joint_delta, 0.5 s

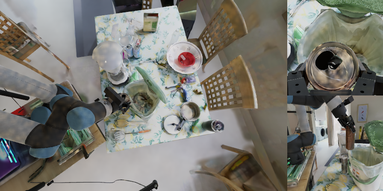R joints -237 -104 123 -123 -58 -65, 445 -204 385, 55 11 -83, 20 -98 0, 53. Camera 449 -372 1013, 14 19 -97, 81 -58 1

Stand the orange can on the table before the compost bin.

R411420553580518397460
